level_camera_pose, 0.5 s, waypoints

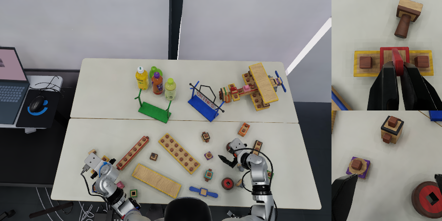R 258 971 281, -53 65 54, 72 1 69, 81. L -314 986 218, -52 77 37, 57 -1 82, 6. Camera 1048, -1 90 44, 100 2 0
R565743320447565554572501569081 L421746304448577537557499582006

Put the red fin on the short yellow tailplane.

R565743320447565554572500569081 L422747304448577536557500582000
